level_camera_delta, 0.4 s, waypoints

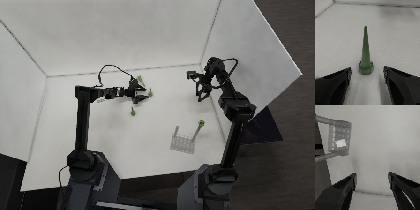R 246 811 503, -24 88 -41, 4 43 90, 51. L -60 958 617, 88 42 22, 25 -1 -97, 51. Camera 990, 2 87 49, 100 -2 0

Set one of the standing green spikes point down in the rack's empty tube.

R500500500500500500501 L511498506501499500501
